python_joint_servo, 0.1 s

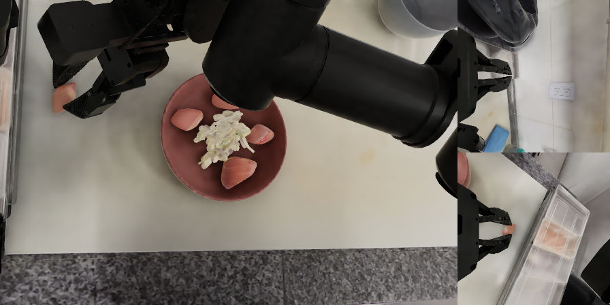R joints -52 -9 78 -88 5 45 62, 352 149 28, -16 41 -90, 92 38 1, 26. L joints 19 9 5 -138 8 40 -6, 487 231 188, 95 -13 -28, -14 -99 -2, 4. Camera 147 193 716, 17 -35 -92, -6 -94 34
right.servo_j([-0.913, -0.154, 1.358, -1.537, 0.087, 0.782, 1.075])
right.gripper.move(0.026)
left.servo_j([0.340, 0.157, 0.089, -2.402, 0.139, 0.690, -0.100])
left.gripper.move(0.004)

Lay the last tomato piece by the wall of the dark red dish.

right.servo_j([-0.913, -0.153, 1.358, -1.531, 0.086, 0.777, 1.075])
right.gripper.move(0.015)
